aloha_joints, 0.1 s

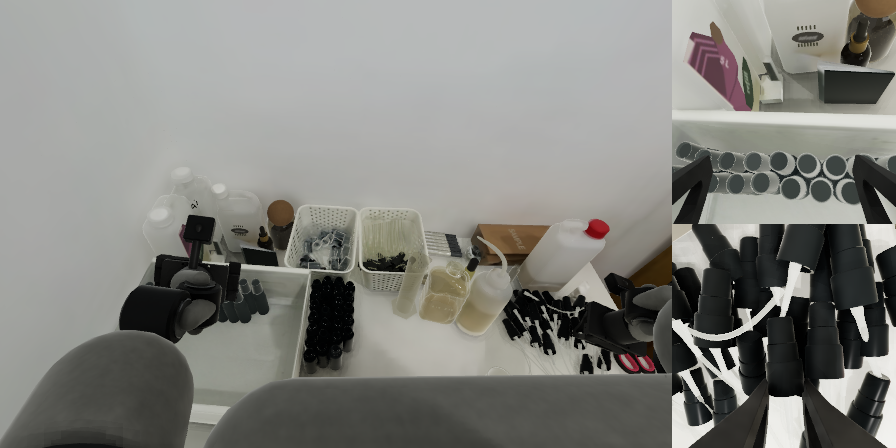R joints 18 34 34 -102 37 78 -10, 360 -465 41, 28 5 -96, -41 -90 -16, 21. L joints 35 32 17 -149 23 60 9, 433 294 176, 74 15 -66, 1 -98 -21, 89. Torso joints 709. Base. Camera 63 57 696, 69 -2 -73, -1 -100 1
[0.614, 0.565, 0.295, -2.605, 0.394, 1.051, 0.154, 0.99, 0.320, 0.590, 0.592, -1.776, 0.644, 1.353, -0.172, 0.23, 0.709, 0.000, 0.000, 0.000]

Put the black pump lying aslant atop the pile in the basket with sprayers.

[0.614, 0.565, 0.295, -2.605, 0.394, 1.051, 0.154, 0.99, 0.324, 0.592, 0.592, -1.794, 0.646, 1.353, -0.172, 0.20, 0.709, 0.000, 0.000, 0.000]
